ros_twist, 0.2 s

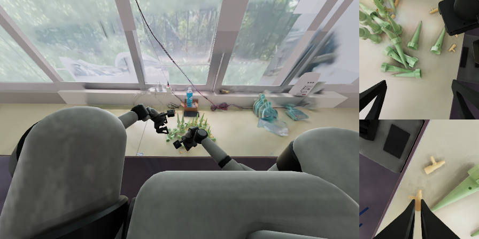R 415 -1 34, -19 7 -98, 88 46 -14, 7. L 500 144 172, 9 -46 -89, -98 -18 -1, 89. Base. Camera 66 57 689, 70 0 -71, 0 -100 0

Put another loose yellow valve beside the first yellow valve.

right_twist: {linear: {x: -0.004, y: -0.011, z: -0.037}, angular: {x: -0.07, y: 0.04, z: -0.04}}
right_gripper: {position: 0.003}
left_twist: {linear: {x: 0.000, y: 0.000, z: 0.000}, angular: {x: 0.00, y: 0.00, z: 0.00}}
left_gripper: {position: 0.089}
cmd_vel: {linear: {x: 0.000, y: 0.000}, angular: {z: 0.00}}
